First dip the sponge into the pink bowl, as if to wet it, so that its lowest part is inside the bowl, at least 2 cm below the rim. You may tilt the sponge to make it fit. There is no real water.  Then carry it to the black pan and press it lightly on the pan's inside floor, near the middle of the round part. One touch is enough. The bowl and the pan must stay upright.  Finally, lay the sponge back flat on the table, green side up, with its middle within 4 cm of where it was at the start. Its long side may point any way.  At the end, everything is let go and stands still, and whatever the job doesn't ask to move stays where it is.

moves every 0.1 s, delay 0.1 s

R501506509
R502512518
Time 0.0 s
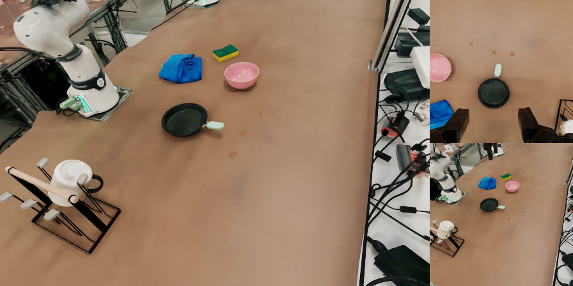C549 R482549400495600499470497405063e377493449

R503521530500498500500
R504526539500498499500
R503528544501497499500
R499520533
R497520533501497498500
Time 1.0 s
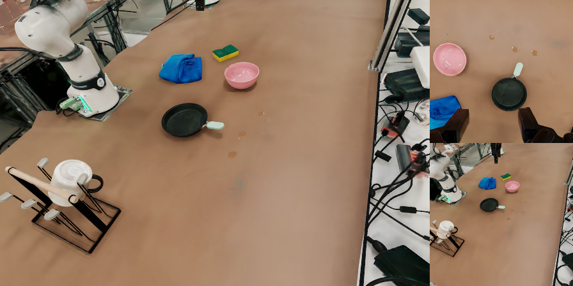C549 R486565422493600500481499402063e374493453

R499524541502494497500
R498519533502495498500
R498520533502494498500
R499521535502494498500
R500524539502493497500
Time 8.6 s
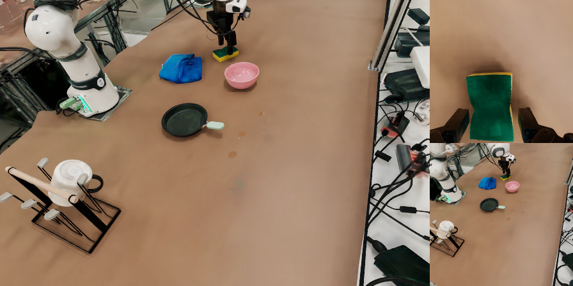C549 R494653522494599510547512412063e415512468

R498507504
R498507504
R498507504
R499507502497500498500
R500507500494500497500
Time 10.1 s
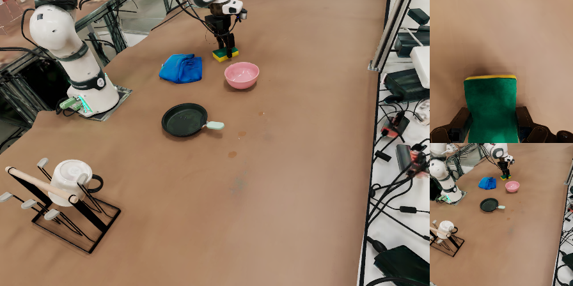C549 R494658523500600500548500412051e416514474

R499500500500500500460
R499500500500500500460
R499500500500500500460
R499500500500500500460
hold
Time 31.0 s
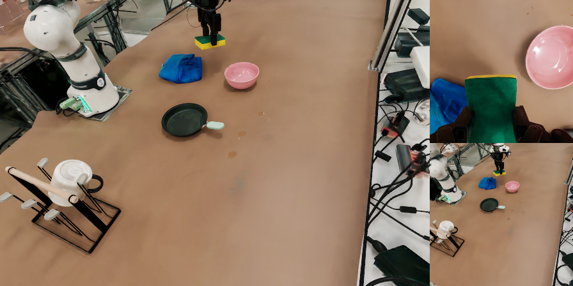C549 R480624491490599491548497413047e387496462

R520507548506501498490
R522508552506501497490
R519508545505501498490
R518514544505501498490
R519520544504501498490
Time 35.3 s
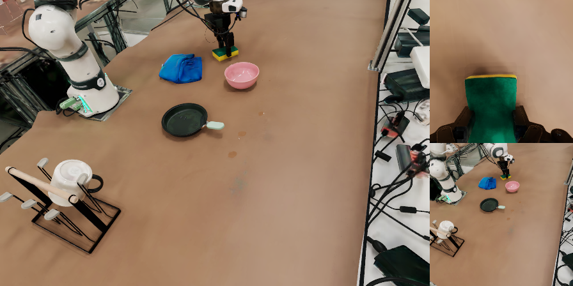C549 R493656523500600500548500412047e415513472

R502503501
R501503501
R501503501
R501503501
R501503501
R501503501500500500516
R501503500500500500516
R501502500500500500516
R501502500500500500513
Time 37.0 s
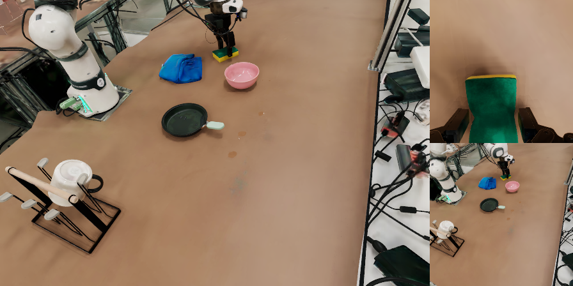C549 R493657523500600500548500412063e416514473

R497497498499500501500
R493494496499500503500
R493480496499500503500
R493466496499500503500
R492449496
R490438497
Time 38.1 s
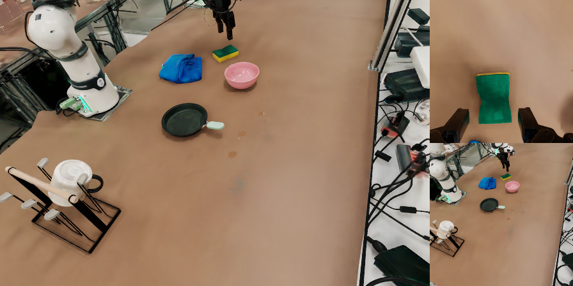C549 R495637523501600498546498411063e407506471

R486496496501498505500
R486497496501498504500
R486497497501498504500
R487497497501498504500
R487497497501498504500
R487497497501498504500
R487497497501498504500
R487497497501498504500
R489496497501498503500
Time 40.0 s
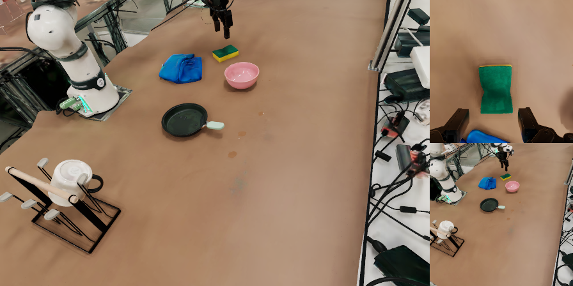C549 R492635522497600498548500412063e405505469

hold
hold
hold
hold
hold
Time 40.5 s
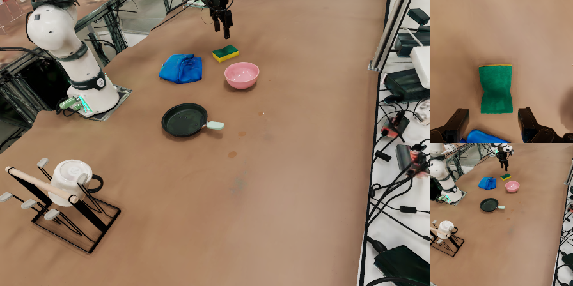C549 R492635522497600498548500412063e405505469

hold
hold
hold
hold
hold
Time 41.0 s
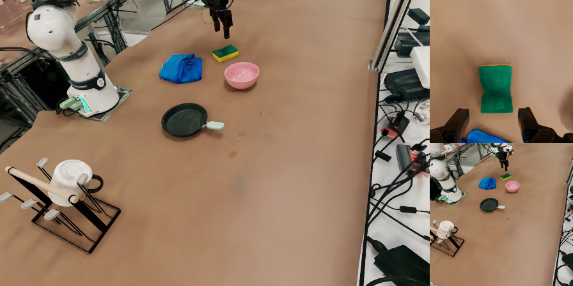C549 R492635522497600498548500412063e405505469

done
